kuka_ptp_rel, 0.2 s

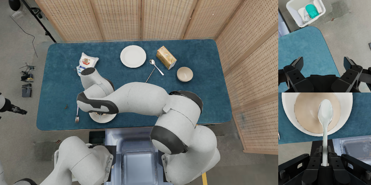R joints 29 23 27 -112 10 118 9, 266 235 147, -40 -1 -91, -6 -100 4, 9. L joints -47 -99 72 -123 88 70 165, 262 704 192, -1 0 -100, 32 95 0, 85. Camera 72 4 1107, 32 -1 -95, 1 -100 1

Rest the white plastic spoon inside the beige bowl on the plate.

R: PTP_REL {A1 -0.04, A2 2.19, A3 -0.18, A4 0.35, A5 -0.13, A6 0.92, A7 -0.46}
R: GRIP(0.0)
